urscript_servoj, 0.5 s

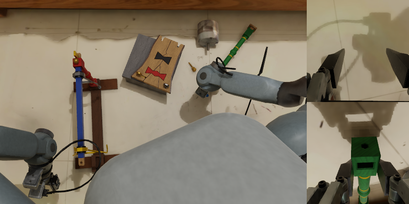R joints -50 43 -30 83 -70 -25 -62, 341 -424 37, 23 -47 -85, 88 47 -1, 30. L joints -28 -61 144 -100 49 -30 24, 158 429 136, -37 38 -84, 54 83 14, 58. Camera 93 13 1203, 20 -9 -98, -41 -91 0
servoj([-0.8658, 0.7421, -0.5252, 1.4538, -1.2148, -0.4378, -1.0852]) # right
rq_move(180) # right
servoj([-0.4885, -1.0569, 2.5197, -1.7522, 0.8603, -0.5173, 0.4107]) # left
rq_move(108) # left

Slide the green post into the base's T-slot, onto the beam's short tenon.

servoj([-0.8920, 0.5088, -0.4003, 1.7373, -0.9771, -0.1851, -1.1392]) # right
rq_move(255) # right
servoj([-0.5164, -1.0511, 2.5859, -1.8661, 1.1392, -0.4094, 0.3328]) # left
rq_move(106) # left
